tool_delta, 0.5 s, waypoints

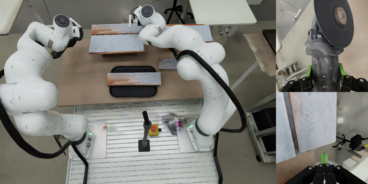R 41 910 978, -1 82 57, -1 -57 82, 1. L -514 856 775, -38 85 37, 79 51 -35, 61. Camera 1069, -1 91 42, 100 2 0

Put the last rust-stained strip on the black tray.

R500500500500500500499 L424573582519501462460
